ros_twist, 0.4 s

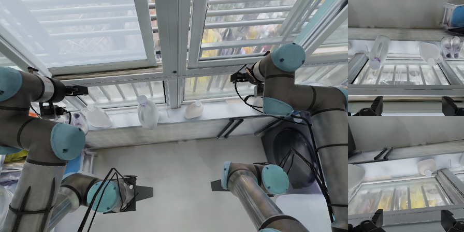R 410 -285 696, 39 -3 -92, 12 99 2, 88. L 370 418 773, 45 2 -89, -2 100 1, 88. Camera -7 56 1339, 40 -2 -92, -9 -100 -1

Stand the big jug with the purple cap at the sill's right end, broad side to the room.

right_twist: {linear: {x: 0.069, y: 0.230, z: -0.134}, angular: {x: 0.05, y: 0.21, z: -0.39}}
right_gripper: {position: 0.088}
left_twist: {linear: {x: 0.000, y: 0.000, z: 0.000}, angular: {x: 0.00, y: 0.00, z: 0.00}}
left_gripper: {position: 0.088}
